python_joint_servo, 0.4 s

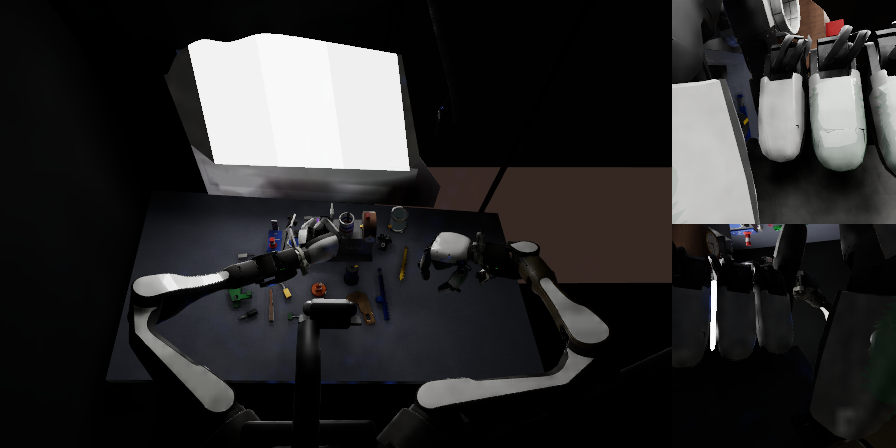R joints -37 -36 75 -73 61 23, 350 -275 174, -51 50 -70, -70 -71 1, 31, tips 30 101 70, 32 45 75, 19 75 5, 35 73 -7, 50 72 -24. L joints 29 -73 68 33 -21 126, 545 31 164, 77 -3 -64, 2 -100 7, 9, tips 39 -94 63, 37 -59 67, 19 -76 8, 34 -74 -5, 46 -74 -24. Camera -130 -3 1137, 57 -1 -82, 0 -100 2
right.servo_j([-0.648, -0.620, 1.310, -1.282, 1.066, 0.408])
right.gripper.move(0.031)
right.move_thumb(0.030, 0.101, 0.070)
right.move_index(0.032, 0.045, 0.075)
right.move_middle(0.019, 0.075, 0.005)
right.move_ring(0.035, 0.073, -0.007)
right.move_little(0.050, 0.072, -0.024)
left.servo_j([0.502, -1.274, 1.179, 0.584, -0.360, 2.202])
left.gripper.move(0.009)
left.move_thumb(0.039, -0.094, 0.063)
left.move_index(0.037, -0.059, 0.067)
left.move_middle(0.019, -0.076, 0.008)
left.move_ring(0.034, -0.074, -0.005)
left.move_little(0.046, -0.074, -0.024)

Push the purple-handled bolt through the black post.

right.gripper.move(0.028)
right.move_index(0.032, 0.044, 0.075)
left.servo_j([0.486, -1.281, 1.194, 0.625, -0.346, 2.151])
left.gripper.move(0.000)
left.move_thumb(0.039, -0.094, 0.064)
left.move_index(0.037, -0.058, 0.067)
